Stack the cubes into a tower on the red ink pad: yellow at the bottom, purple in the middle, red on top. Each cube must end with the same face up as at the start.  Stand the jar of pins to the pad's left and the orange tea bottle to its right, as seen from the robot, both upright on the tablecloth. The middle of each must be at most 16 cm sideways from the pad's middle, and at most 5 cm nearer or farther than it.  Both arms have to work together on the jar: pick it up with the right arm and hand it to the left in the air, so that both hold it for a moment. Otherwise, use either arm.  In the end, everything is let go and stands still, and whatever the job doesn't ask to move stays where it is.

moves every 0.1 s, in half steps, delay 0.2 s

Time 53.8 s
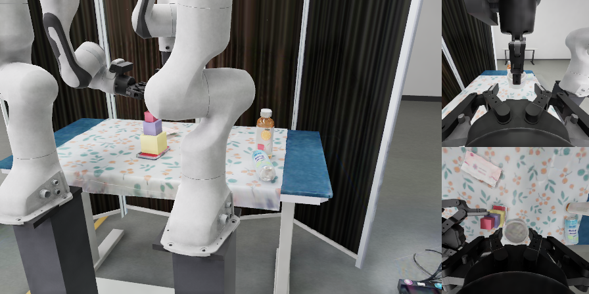C522 R459572553500600501598500481061e490462447 L447571556595523481481500402085e372464492

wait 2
L512502499
L524506496
L536510494
L536512496
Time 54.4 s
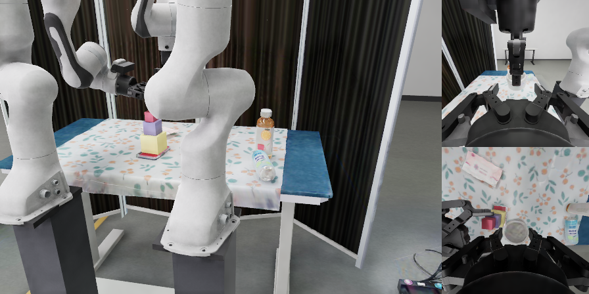C522 R458572554500600500598500481061e490462448 L449572556596523482481500402085e373464492

L530508498
L524506498
L520506499
L512506499
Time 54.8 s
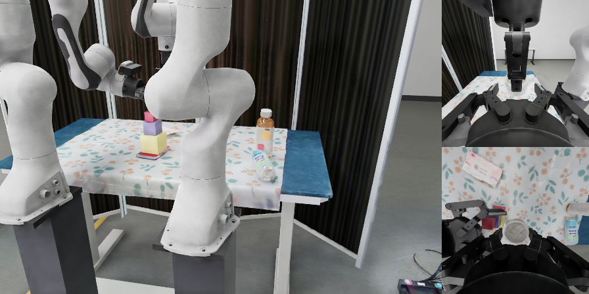C522 R458572554500600500598500481061e490462448 L455573554596523482481500402085e376465493

L512504499
L512504499
L516504497
L516506499
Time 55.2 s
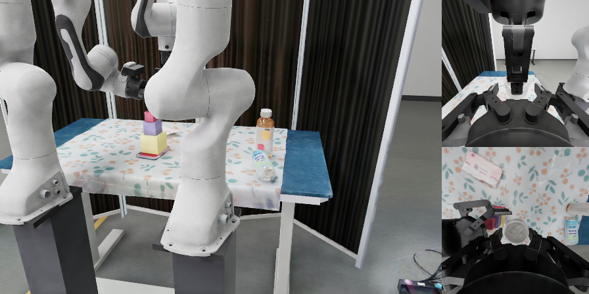C522 R458572554500600500598500481061e490462448 L458574554596523482481500402085e377465494

L510504499
L504502502500500498460
L500502500500500498460
L500500500500500498460
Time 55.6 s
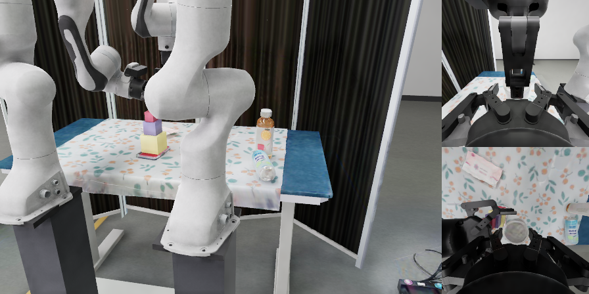C522 R458572554500600500598500481061e490462448 L460574554596523482481500402083e378465494

L500500502500500500460
L500500502500500500460
L500500500500500500460
L500500500500500500460
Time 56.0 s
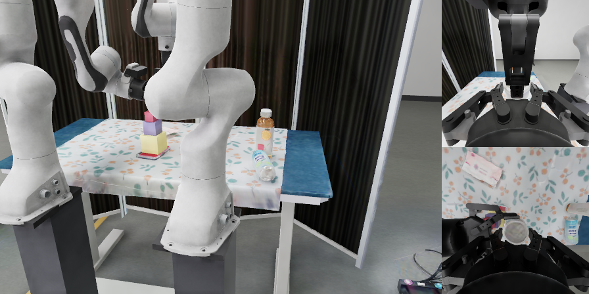C522 R458572554500600500598500481061e490462448 L460575554596523482481500402061e378466495

R500500498500498500514 L500500500500500500460
R500500498500498500512
R500490498500500500512
R500480500500502500506
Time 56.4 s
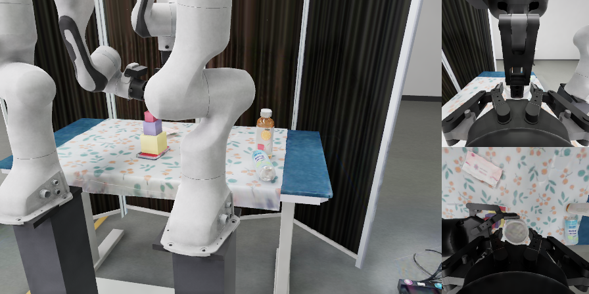C522 R458572554500600500598500481064e490462448 L460575554596523482481500402061e378466495

R514466499
R528462496
R554476494 L494500500
R570492495 L486498503
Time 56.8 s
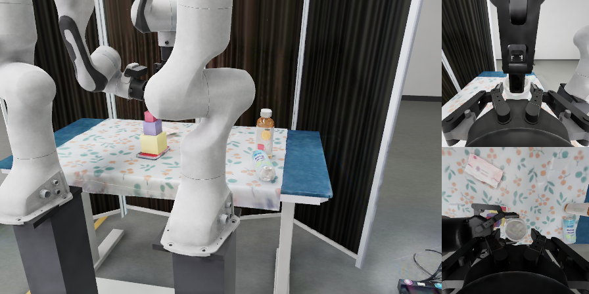C522 R459567554500600500598500481073e490462446 L460575554596523482481500402061e378466495

R578506495500498500493 L464498506
R574506495500498500493 L449496509
R572504495502500500495 L435492510
R572506495 L430492509
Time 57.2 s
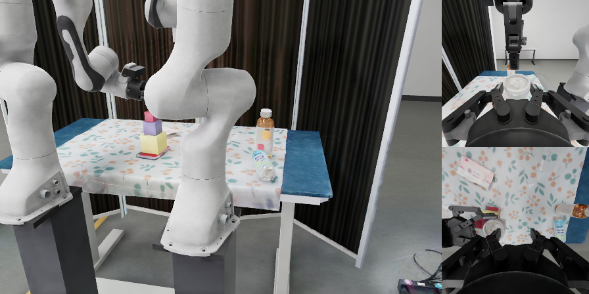C522 R473565553500600499598500481068e493462442 L456575555596523482482500402061e377465495

R574506497 L428492509
R572506497 L428494509
R572508497 L429496511
R572510495 L429500511
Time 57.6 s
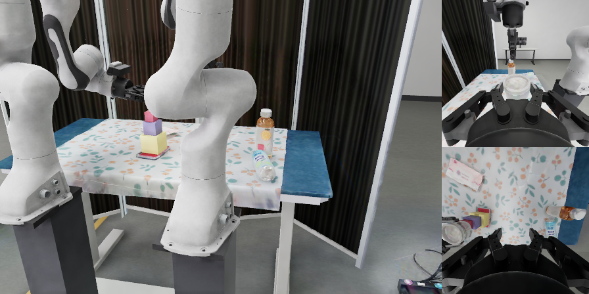C522 R487566553500600500598500481065e495462440 L442574557596523482482500402061e373465495

R572510495 L429510513
R572508495 L433518510
R572510495 L437528512
R572512497 L441534510
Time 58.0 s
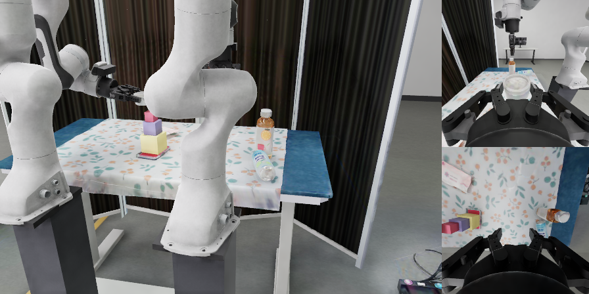C522 R502567552500600500598500481065e496462440 L428575560596523482482500402061e371466497

R572514497 L449546509
R572512499 L454554507
R572512497 L464560506
R572512497 L468562506
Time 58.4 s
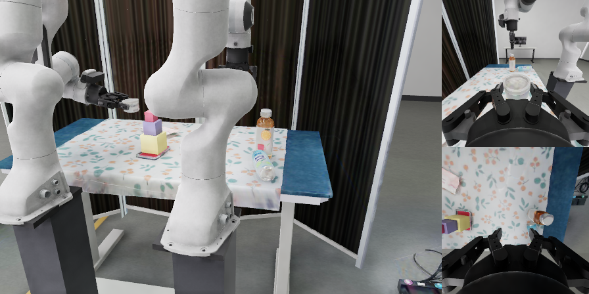C522 R517570551500600500598500481065e498462441 L416583562596523482482499402061e373470507

R572516497 L476564506
R572518499 L482566505
R566520500 L488568505
R558520500 L490568505
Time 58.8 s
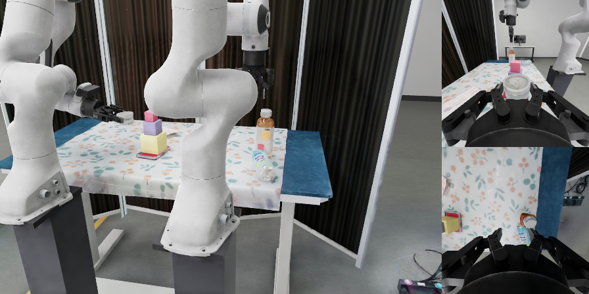C522 R531572550500600500598500481065e499462445 L410596563596523482481499402061e376478521

R530512500 L496540504
R514510501 L496534502
R504508500 L496534504
R508510499 L494546502
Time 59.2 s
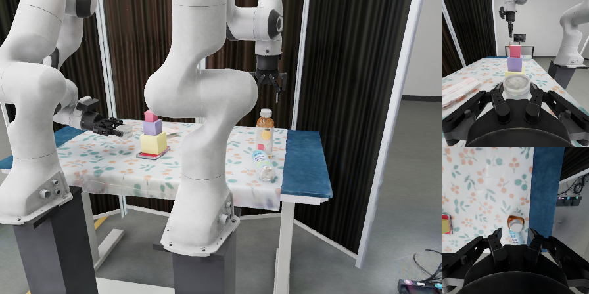C522 R541575550500600500598500481065e499463449 L409608563596523481481499402061e378487531

R508508499 L500530502
R504504500 L502516502
L498514502
L498524500
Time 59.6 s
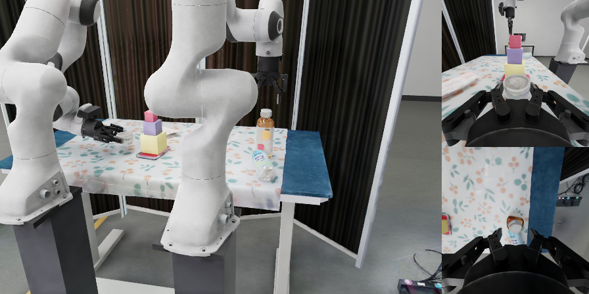C522 R542576550500600500598500481065e499463450 L408615563596523481481499402061e379493536

L500522502
L500514504
L498510502
L498512500
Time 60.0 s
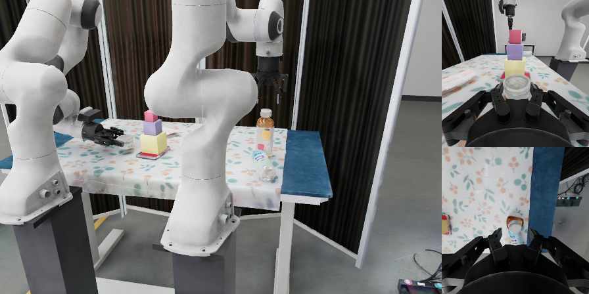C522 R542576550500600500598500481065e500463450 L408618563596523481481499402061e379495537

L500516500
L500514502
L498506502
L498500502
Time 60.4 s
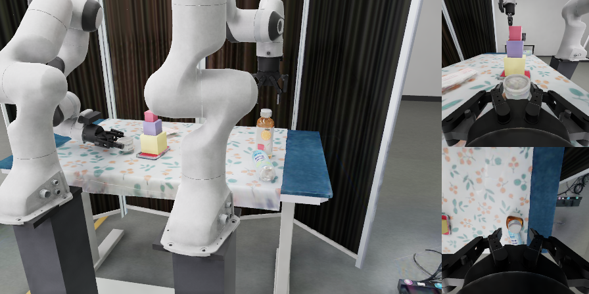C522 R542577550500600500598500481065e500463450 L408621563596523481481499402061e379497539

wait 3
L500504500
L500510500
L500516500
L500518502
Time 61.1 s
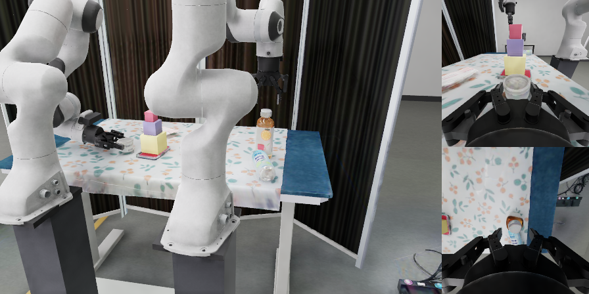C522 R542577550500600500598500481065e500463450 L408622563596523482481499402061e379498540

L500510502
L498506502
L498506500500500500524
L498506500500500500524
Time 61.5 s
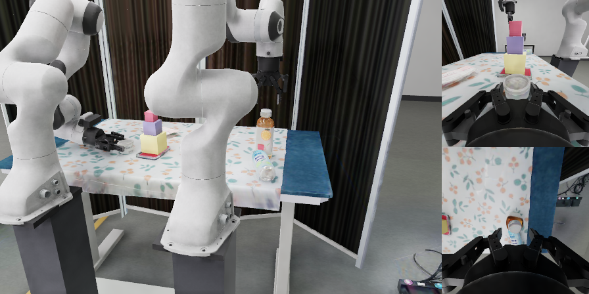C522 R542577550500600500598500481065e500463450 L408624563596522482481500402061e379500541

L498504500500500502524
L500502500500500500518
L502498500500500500509
hold
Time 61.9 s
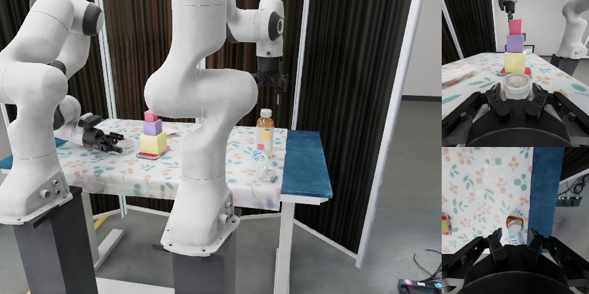C522 R542577550500600500598500481065e500463450 L408624563596522482481500402080e379500541

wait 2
R496508500 L494492500
R494518502 L488484503
R492538503 L474462504
R494552504 L462446505
R496544502 L458436505
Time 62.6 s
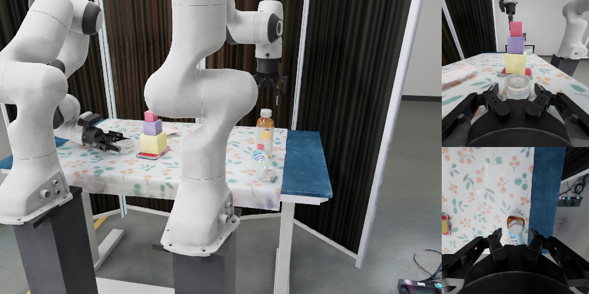C522 R541579550500600500598500481065e499463451 L407622564596522482481500402085e378498540

R500526502 L462442503
R502510502 L472452500
R502506502 L484474499
R500504502498500500460 L488478499
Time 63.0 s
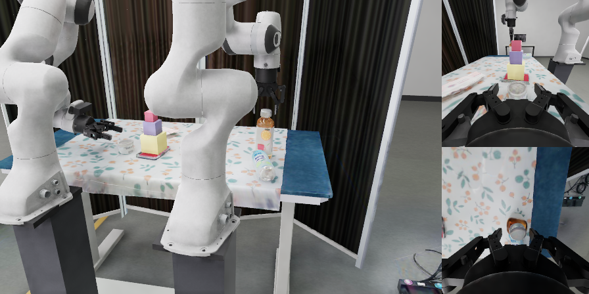C522 R540586550500600500598500481065e499464456 L399611565596522482482500402085e374491535

R500500502500500500460 L488478499
R500500500500500500460 L484472501
R500500500500500500460 L486476499
R500500500498500500460 L492484497
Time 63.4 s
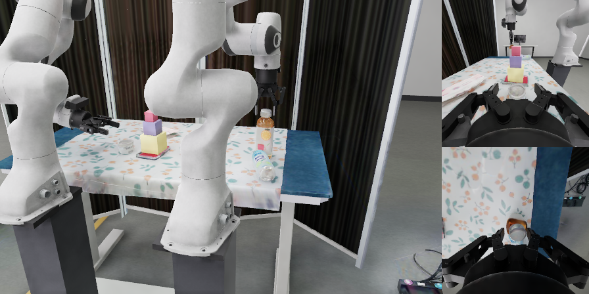C522 R540587550500600500598500481050e499464456 L396606566596522482481500402085e372488533

R500500500498500500461 L494486496
R500500500498500500461 L492484499
R500500500500500500461 L490484499
L492486499
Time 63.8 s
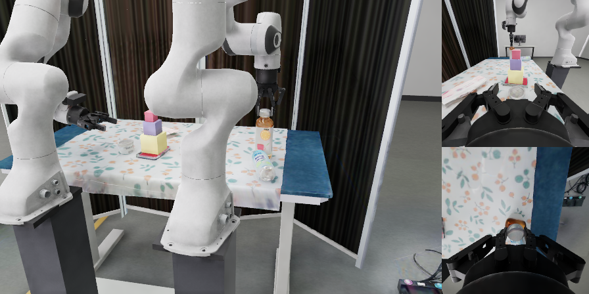C522 R540587550500600500598500481039e499464456 L395603566596522482481500402085e371486530

L494492498
L496496498
hold
hold
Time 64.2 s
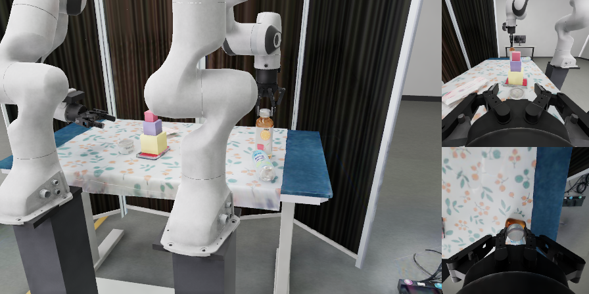C522 R540587550500600500598500481039e499464456 L393601566596522482482500402085e370485529

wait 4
R500492500
R500484500
R480468501
R462456503
